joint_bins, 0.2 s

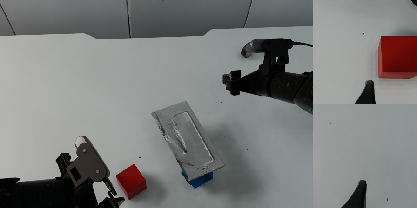R joints 1 103 -49 -49 -15 49, 448 -234 122, 72 26 -65, 20 -97 -17, 83. L joints -33 91 -20 48 -22 -26, 213 91 86, 33 -55 -77, -85 -52 0, 72. Camera 8 7 667, 57 -4 -82, -7 -100 0

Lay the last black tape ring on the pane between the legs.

100 161 100 101 94 123 198 128 128 128 128 128 128 187
